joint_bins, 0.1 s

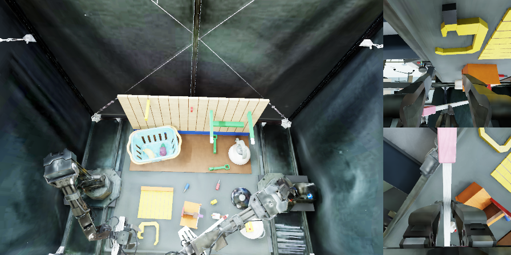R joints 29 31 -32 -2 86 -6, -249 -19 152, 0 6 -100, 80 59 4, 12. L joints -70 -7 51 -111 -47 64, -230 230 91, -7 -74 -66, 100 -9 0, 44. Camera -216 12 1228, 44 -1 -90, 2 -100 2

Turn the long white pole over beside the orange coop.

126 134 127 129 125 146 0 128 128 128 128 128 128 177
